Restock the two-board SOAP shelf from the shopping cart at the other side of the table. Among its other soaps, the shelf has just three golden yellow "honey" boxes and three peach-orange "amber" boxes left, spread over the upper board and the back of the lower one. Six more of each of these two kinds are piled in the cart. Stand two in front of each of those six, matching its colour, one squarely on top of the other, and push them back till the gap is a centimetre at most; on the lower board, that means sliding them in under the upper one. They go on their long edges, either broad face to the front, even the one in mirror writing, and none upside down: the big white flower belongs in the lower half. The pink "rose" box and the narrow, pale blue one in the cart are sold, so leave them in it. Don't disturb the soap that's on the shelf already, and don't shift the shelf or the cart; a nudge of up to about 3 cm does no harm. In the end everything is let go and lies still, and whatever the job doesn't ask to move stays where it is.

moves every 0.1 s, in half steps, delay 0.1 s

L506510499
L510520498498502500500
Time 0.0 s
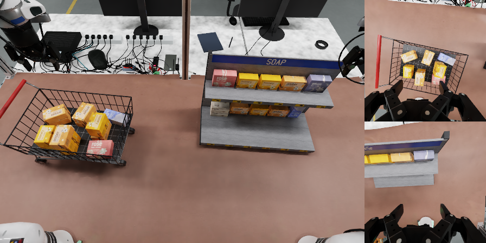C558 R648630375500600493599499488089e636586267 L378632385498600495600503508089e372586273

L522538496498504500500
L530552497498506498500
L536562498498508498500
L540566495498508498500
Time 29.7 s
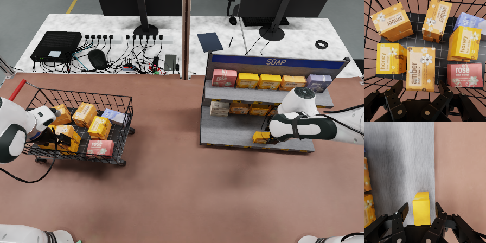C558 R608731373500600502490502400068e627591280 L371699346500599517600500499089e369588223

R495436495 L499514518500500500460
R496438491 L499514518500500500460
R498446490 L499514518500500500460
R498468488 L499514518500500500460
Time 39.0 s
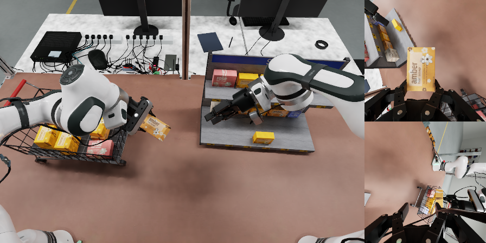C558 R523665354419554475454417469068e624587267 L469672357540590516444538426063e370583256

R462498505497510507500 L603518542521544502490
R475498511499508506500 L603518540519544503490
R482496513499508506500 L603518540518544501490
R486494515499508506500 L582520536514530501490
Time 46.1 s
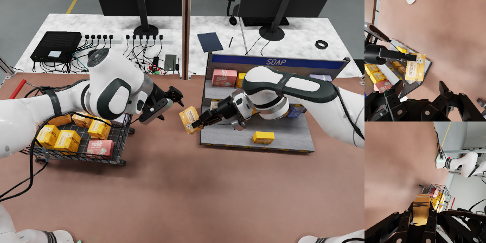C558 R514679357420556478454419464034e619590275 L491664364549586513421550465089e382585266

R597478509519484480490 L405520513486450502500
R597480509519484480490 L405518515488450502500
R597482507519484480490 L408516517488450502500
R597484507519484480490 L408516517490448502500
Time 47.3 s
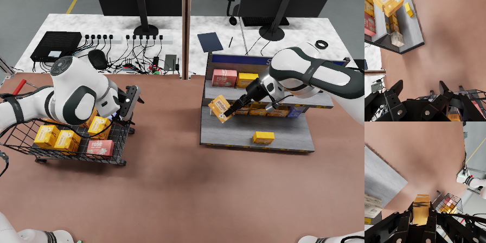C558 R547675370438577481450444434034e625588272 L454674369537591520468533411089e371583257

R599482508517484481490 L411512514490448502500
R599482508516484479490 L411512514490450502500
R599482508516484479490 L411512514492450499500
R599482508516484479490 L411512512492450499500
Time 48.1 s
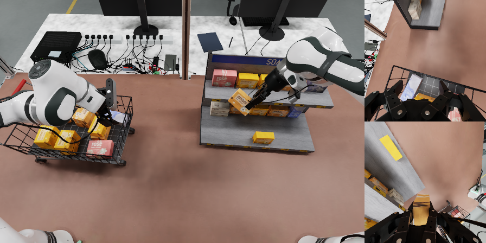C558 R570673379452587486455462419034e628588272 L431681373530593523516519403089e368583253

R597480509510482476490 L413510514498448498500
R598482513510482476490 L415510513500448498500
R598484515510482476490 L415510513500450498500
R597486519510482476490 L415510513500450498500
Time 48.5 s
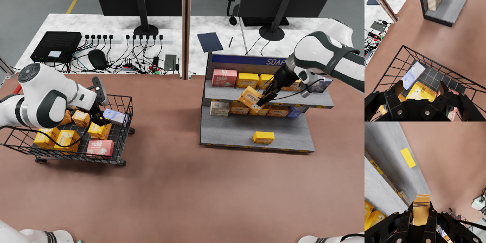C558 R582671382461591488460471413034e629588272 L419684375526593526541513410089e367583251

R597488521510482476490 L415510513500450498500
R596488523508482476490 L415508513500448498500
R596490523508482476490 L417508515500448498500
R598490525508482476490 L417508515500448498500
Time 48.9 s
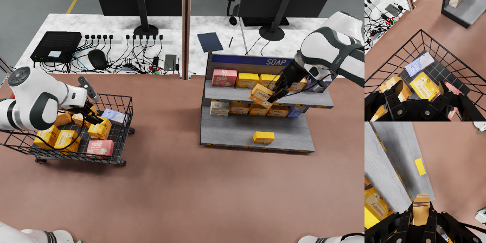C558 R593669386469595490466479408034e630588273 L407687377522593528563509422089e367583250

R598490525508482476490 L417508513500450498500
R598488525508482476490 L417510515500450498500
R598486523508482476490 L417510515500450498500
R598486523508482474490 L420510517500450498500
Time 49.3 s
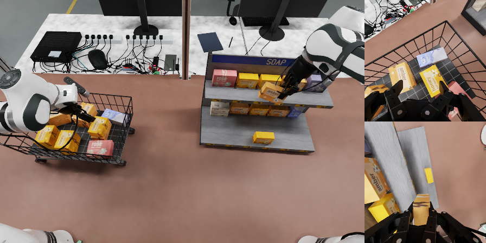C558 R604669390478597492474486404034e631589275 L395690378518594530580504440089e367583249

R598484523508484474490 L420512517498452498500
R602486526509482474490 L430510519498458500500
R607486527509480474490 L440510519498464502500
R605488528509482474490 L453510519500470502500
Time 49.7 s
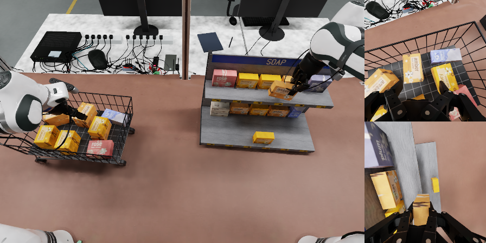C558 R616668394487599495482493402034e631589277 L384691379514594531592499460089e368583249

R590490524508486478490 L463512519500476502500
R573502521507490481490 L475510519501484504500
R558512516507492484490 L483510519501490506500
R549518511505494485490 L489508520503494506500
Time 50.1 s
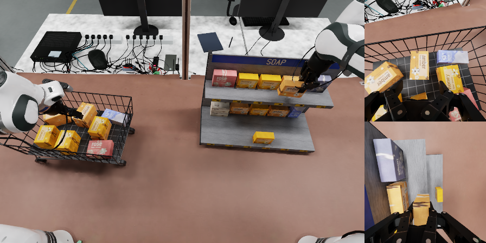C558 R625668398494600498490497401034e632590278 L380692379513594531595497470089e368583249

R540520507506496487490 L489506520503496508500
R535520500504498489490 L489506520503496508500
R531518494504500489490 L489506518503496508500
R531516492502500489490 L489506518503496506500
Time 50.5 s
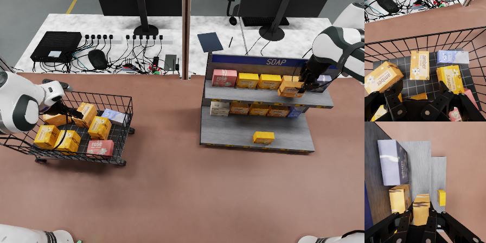C558 R627671400496600499492498400034e632590280 L380692379513594531595497470089e368583249

R531510490502500489490 L489506518503496506500
R529510491503500491490 L489504518501496506500
R529512493504500491490 L489504518501496506500
R529508493504500491490 L489504518501496506500
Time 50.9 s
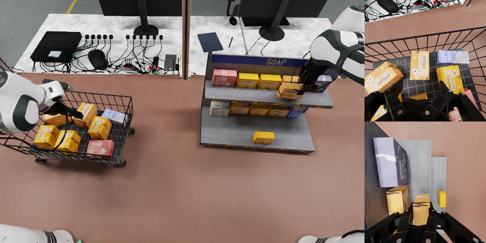C558 R628674400496600498492498400034e632591280 L380692379513594532595497470089e368583250

R527504491503500491490 L489504518501496506500
R527500491503500491490 L489504518501496506500
R527496491503500491490 L491504518503496506500
R527496491503500491490 L495502517
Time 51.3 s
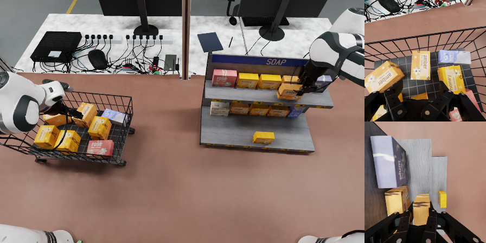C558 R628675400496600499492498400034e632591280 L379692379511594532596499471089e368583250

R527496491503500491490 L498500513
R527496491503500491490 L500498510
R527496491503500491490 L499496508
R523496492503500493490 L497496509
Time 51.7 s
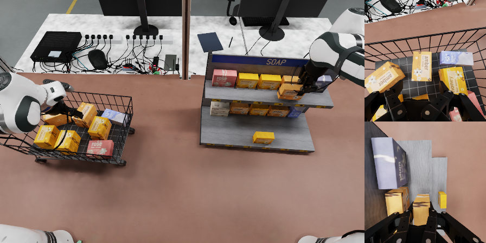C558 R629675400497600499492498400034e632591280 L379693380510594532596500472089e368583251

R515496491 L497496509
R506494491 L497496509
R500492490 L499496508
R500492490 L499496508
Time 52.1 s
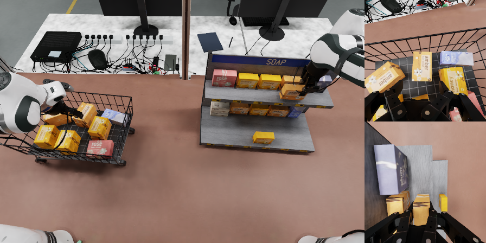C558 R631676400499600499492499400034e632591280 L378693380510594532596500472089e368583251

R500492490 L499496506
R500492490 L499498506
R500492490 L499498504
R500492490 L499498504
R498492490 L499498504
R498492490 L499498504
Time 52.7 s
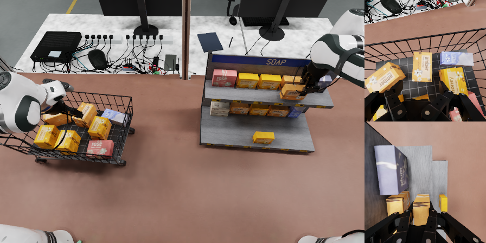C558 R631675400500600499492499400034e632590280 L378693381510594533596500472089e368583251

R499494492 L501498504
R499498496 L501498504
hold
hold
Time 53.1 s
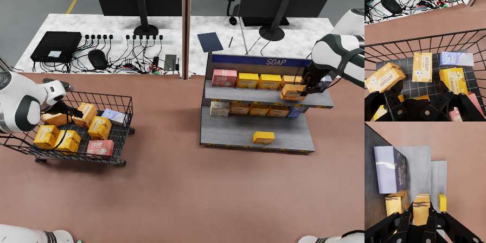C558 R631674398500600500492500400034e632590278 L378693381509594533596500472089e368583251

hold
hold
hold
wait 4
R505506503 L501510504
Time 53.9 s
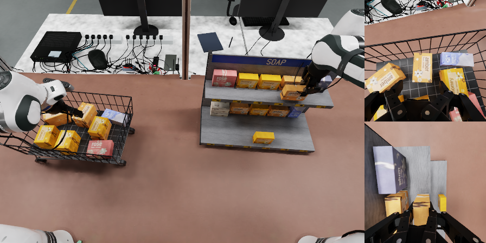C558 R631674398500600500492500400034e633590278 L378693381509594533596500472089e368583252

R511512504502502502490 L501520508
R513518504 L504536513
R511524502 L507550517
R504522499 L509556519
